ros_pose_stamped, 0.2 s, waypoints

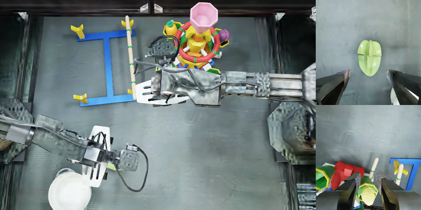R 61 -51 177, 16 -4 -99, -11 99 -6, 25. L -89 126 75, -2 -12 -99, -99 13 1, 60. Camera -151 -21 908, 26 0 -97, 0 -100 0
right_pose: {position: {x: 0.0613, y: -0.0507, z: 0.1770}, orientation: {x: -0.057, y: 0.995, z: -0.025, w: 0.079}}
right_gripper: {position: 0.0250}
left_pose: {position: {x: -0.0891, y: 0.1258, z: 0.0753}, orientation: {x: 0.657, y: -0.751, z: 0.036, w: 0.047}}
left_gripper: {position: 0.0597}

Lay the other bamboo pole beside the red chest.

right_pose: {position: {x: 0.0836, y: -0.0171, z: 0.1628}, orientation: {x: -0.057, y: 0.994, z: 0.004, w: 0.090}}
right_gripper: {position: 0.0245}
left_pose: {position: {x: -0.0919, y: 0.1275, z: 0.0689}, orientation: {x: 0.653, y: -0.755, z: 0.035, w: 0.046}}
left_gripper: {position: 0.0611}
